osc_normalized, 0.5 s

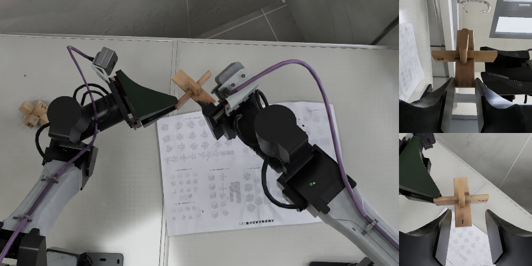R 343 28 273, 67 67 -32, 70 -71 -1, 47. L 339 105 229, 48 -87 -1, 3 0 100, 27. Camera 146 42 1028, 17 1 -99, 4 -100 0

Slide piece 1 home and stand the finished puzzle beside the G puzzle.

[-0.034, -0.406, 0.005, -0.030, 0.030, -0.183, -0.10, -0.001, 0.004, -0.004, 0.000, 0.000, 0.000, 1.00]
